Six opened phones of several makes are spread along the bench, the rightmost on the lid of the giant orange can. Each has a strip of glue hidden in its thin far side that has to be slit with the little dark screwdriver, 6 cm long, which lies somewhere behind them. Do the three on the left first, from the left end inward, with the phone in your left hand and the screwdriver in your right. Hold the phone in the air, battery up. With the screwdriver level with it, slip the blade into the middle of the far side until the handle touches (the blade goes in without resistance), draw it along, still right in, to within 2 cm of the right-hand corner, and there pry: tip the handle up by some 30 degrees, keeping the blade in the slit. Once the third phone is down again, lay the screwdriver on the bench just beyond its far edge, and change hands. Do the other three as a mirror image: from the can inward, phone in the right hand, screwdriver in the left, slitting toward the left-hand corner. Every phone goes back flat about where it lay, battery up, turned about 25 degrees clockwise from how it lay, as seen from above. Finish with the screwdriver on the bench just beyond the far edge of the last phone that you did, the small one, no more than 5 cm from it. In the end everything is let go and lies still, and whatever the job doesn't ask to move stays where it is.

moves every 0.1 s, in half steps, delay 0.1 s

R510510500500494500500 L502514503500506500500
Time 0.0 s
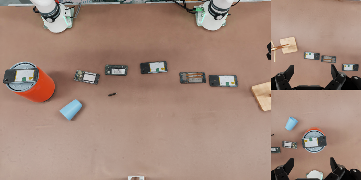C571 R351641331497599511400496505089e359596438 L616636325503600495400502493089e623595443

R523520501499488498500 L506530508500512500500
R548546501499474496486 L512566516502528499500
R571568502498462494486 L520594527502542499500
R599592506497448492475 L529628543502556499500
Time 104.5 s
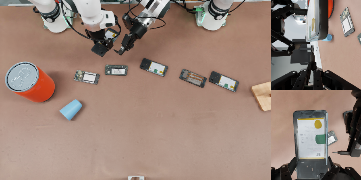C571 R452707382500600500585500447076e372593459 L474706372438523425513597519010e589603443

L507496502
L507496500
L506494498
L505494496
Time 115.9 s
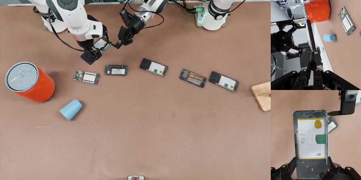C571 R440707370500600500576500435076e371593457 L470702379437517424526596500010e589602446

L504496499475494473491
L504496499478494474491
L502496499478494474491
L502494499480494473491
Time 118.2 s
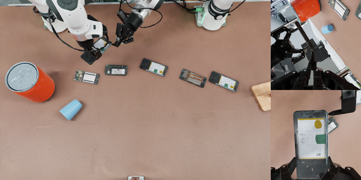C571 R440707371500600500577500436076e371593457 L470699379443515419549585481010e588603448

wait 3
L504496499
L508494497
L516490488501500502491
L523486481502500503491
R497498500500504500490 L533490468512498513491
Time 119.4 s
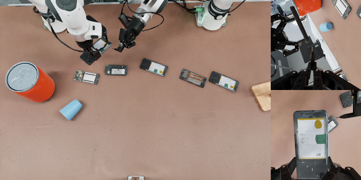C571 R439707369500600500574500433076e370593457 L475701372446518418539592494010e588603445

R365470476500566500490 L555514427541490549491
R336464477500578500490 L567508416531488539491
R321462480500584500490 L575506407524486529491
R319468484500582500490 L578500410514486519491
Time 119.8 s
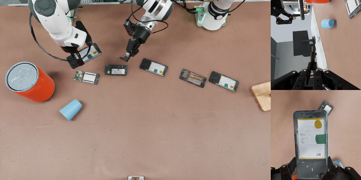C571 R421703362500600500549500413076e367593460 L484705359449522417517597515010e591603442

R322476485500578500490 L576496414508486511491
R325488485502570499490 L557494436505492506491
R325498483502564499490 L539492456504496505491
R326506480502558499490 L522492479
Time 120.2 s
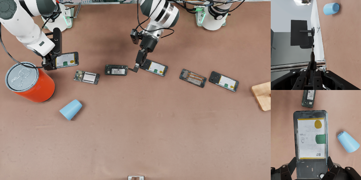C571 R393699355500600499512499401076e364593465 L495705345457523413511597520010e593603439

R325510478501554502490 L508492494501504504491
R328510476500552503490 L502494503501506504491
R329514470501552504490 L501494504501506504491
R347520469501546504490 L501494504501506504491
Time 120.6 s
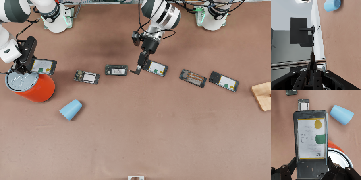C571 R367699351502600499483500401076e362593464 L497705343458523412510597521010e593603438

R367526464502540503490 L501494504501506504491
R405534466504528505490 L502496503502506503491
R433538470504520505490 L505496504
R462542476502510506490 L507496502
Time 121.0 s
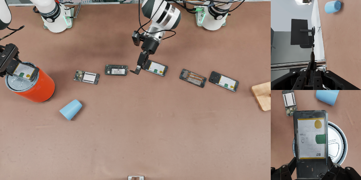C571 R348702348502600499464500407076e360593461 L496705343456523413509597521010e593603438

R480544483502506506490 L505494504
R488538487 L502492506
R490534493 L502492509
R491526494 L503494508
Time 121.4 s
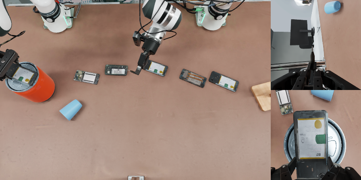C571 R345707346502600500461500408076e359593456 L496705343455523414509597521010e594603438

R490520497 L505496504
R492516499 L506500501
R492512499 L504500499
R492512499
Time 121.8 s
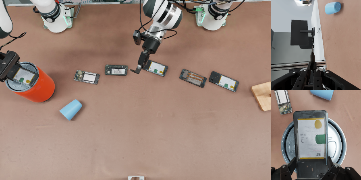C571 R345709346502600500461501408076e359593454 L497704344455523414509597521010e594602439

R492512499
R492512499
R493512500
R496510501501500502514
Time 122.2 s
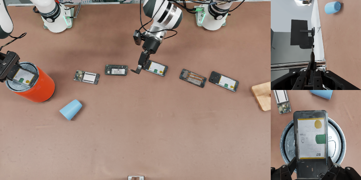C571 R345709346500600500461500408076e359593454 L497704343455523414509597521010e594602439

R497506502500500500513
R497502502500500500513
R497500502500500500511
hold
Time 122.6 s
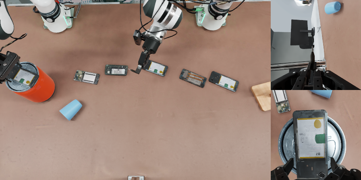C571 R344710345500600500460500408089e359593453 L497704343455523414509597521010e594602439

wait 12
R501492502
R501482502
R507464502
R511444504
R538432511500496500500
R565424517
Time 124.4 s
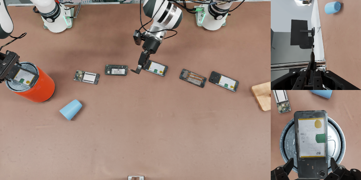C571 R345708346500600500461500408089e359593455 L497704343455523414509597521010e594602439

R609438529500494497500
R643454538500494497500
R671472545501496494500
R684486553501496494500
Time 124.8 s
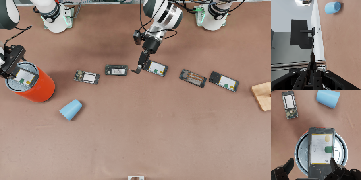C571 R358700348498600500466499406089e362593461 L497704343455523414509597521010e594602439

R679500557501496494500
R670508558501496494500
R645536552501498492500
R625560542500498493500
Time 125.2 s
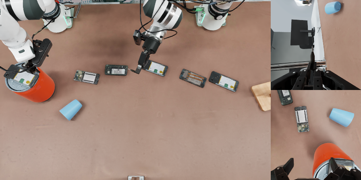C571 R385701355498600500471500404089e365593465 L497704343455523414509597521010e594602439

R597602530500498493500
R580636520500498493500
R571664515502498493500
R566680511505498494500
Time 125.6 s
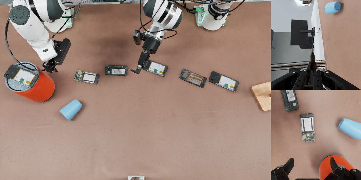C571 R399714360498600498476497403089e367593461 L497704343455523414509597521010e594602439

R560682508506498495500
R558678504
R551662505503500498500
R542650506
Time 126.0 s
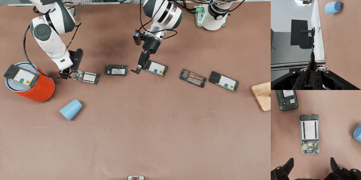C571 R406740362499600499479499402089e369596443 L497704343455523414509597521010e594602439

R529620506
R515596504
R508564497
R507542492
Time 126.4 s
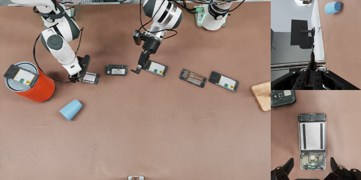C571 R409758365500600500480500402089e371602427 L497704343455523414509597521010e594602439

R506522488
R508512487
R508506487
R508506487
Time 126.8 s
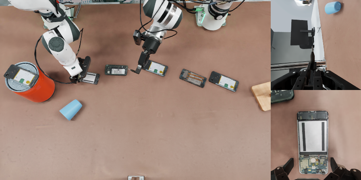C571 R409762366501600500480500402089e372604424 L497704343455523414509597521010e594602439

R508506487
R506506488
R507508490
R505508494
R502508496
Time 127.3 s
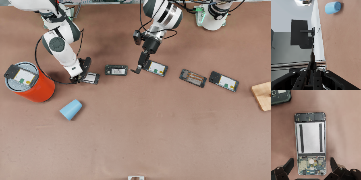C571 R410762365500600499478500402089e372604423 L497704343455523414509597521010e594602439

R500504497
hold
hold
hold
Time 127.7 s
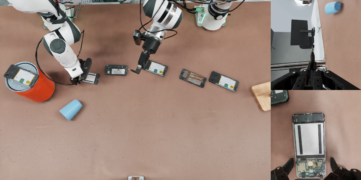C571 R410763364500600500478500403089e373605422 L497704343455523414509597521010e594602439

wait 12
R500498503500498500500
hold
R500498503500498500490
R500498503500498500490
R498498501500498500488
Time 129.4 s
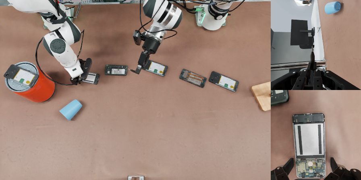C571 R410763364500600500478500402085e373605422 L497704343455523414509597521010e594602439

R497498502
R497498502
R497498502
R497498502
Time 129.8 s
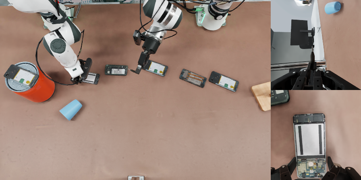C571 R410763364500600500478500402077e373605422 L497704343455523414509597521010e594602439

R497498502
R497498502500500500494
R497498502500500500494
R497500502500500500468
